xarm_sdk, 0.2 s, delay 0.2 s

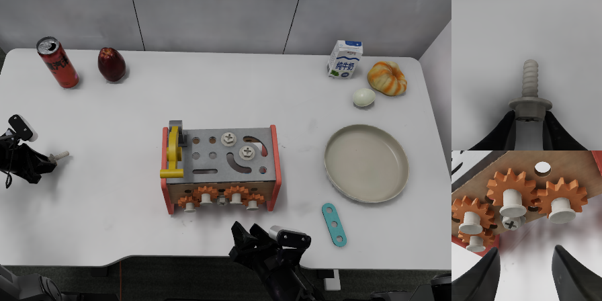R 159 -62 116, 77 42 -48, 6 -80 -60, 39. L 316 408 34, 24 -42 -88, -67 -72 16, 19. Camera -2 -5 851, 41 -1 -91, 3 -100 3
right.set_servo_cartesian([158.8, -61.7, 116.1, -128.8, -39.8, -34.3])
right.set_gripper_position(333)
left.set_servo_cartesian([316.1, 407.9, 33.6, 169.4, -26.7, -38.0])
left.set_gripper_position(161)

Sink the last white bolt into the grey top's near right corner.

right.set_gripper_position(326)
left.set_servo_cartesian([328.9, 354.6, 52.4, 163.8, -24.8, -30.3])
left.set_gripper_position(0)
